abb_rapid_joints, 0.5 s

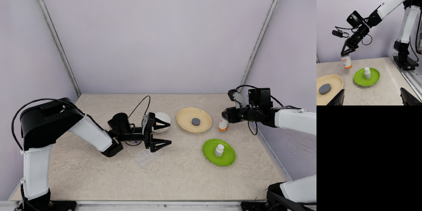R joints 7 77 43 -7 -9 -7, 379 -336 153, 74 24 -62, -30 95 1, 43. L joints -49 115 46 74 40 0, 226 -36 183, -1 -100 6, -100 1 -6, 79. Camera -175 0 653, 77 0 -63, 0 -100 0
T_ROB_R: MoveAbsJ [6.8,76.9,43.1,-6.5,-8.5,-7.0], vmax, fine, tool0;
T_ROB_R: g_MoveTo 42.6;
T_ROB_L: MoveAbsJ [-49.3,114.9,45.6,73.9,40.2,0.4], vmax, fine, tool0;
T_ROB_L: g_MoveTo 79.2;

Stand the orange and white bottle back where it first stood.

T_ROB_R: MoveAbsJ [1.1,86.5,48.1,1.2,-0.2,-1.1], vmax, fine, tool0;
T_ROB_R: g_MoveTo 36.1;
T_ROB_L: MoveAbsJ [-48.6,114.9,44.0,73.2,40.6,0.0], vmax, fine, tool0;
T_ROB_L: g_MoveTo 80.1;
